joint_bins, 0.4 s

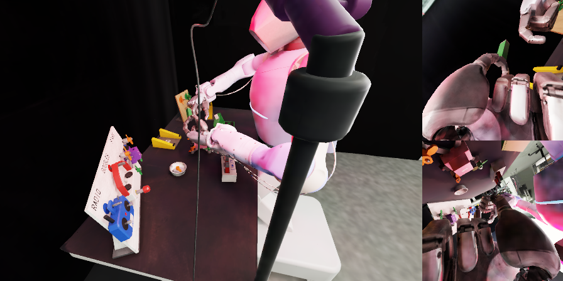R joints 74 -47 0 86 -87 -2 32, 415 -29 158, -26 69 -68, -82 -52 -22, 42, tips -55 -63 200, -51 -114 201, -28 -75 101, -8 -76 93, 11 -84 84. L joints 28 -51 34 111 -1 -22 15, 445 76 213, 45 -79 41, 59 -8 -80, 15, tips -44 84 192, -44 106 191, -28 79 96, -7 80 91, 13 87 82. Camera 236 816 597, 12 -82 -55, -99 -15 0

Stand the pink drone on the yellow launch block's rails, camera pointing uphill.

139 137 119 126 84 114 139 121 128 128 128 128 128 128 128 128 128 128 128 128 128 128 128 123 118 131 129 132 137 130 15 128 128 128 128 128 128 128 128 128 128 128 128 128 128 128
